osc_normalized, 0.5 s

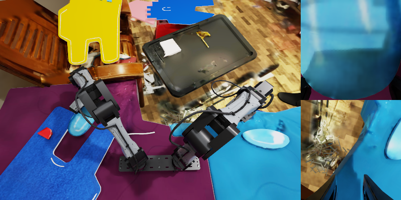R 201 -375 130, 19 -26 -95, -81 -58 0, 34. L 276 363 53, -29 19 -94, 56 83 -1, 95. Camera -104 29 838, 48 1 -88, -2 -100 -2

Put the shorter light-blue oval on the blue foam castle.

[0.000, 0.000, 0.008, -0.007, -0.005, -0.002, 0.31, -0.015, -0.021, -0.089, -0.009, 0.010, -0.001, -0.69]
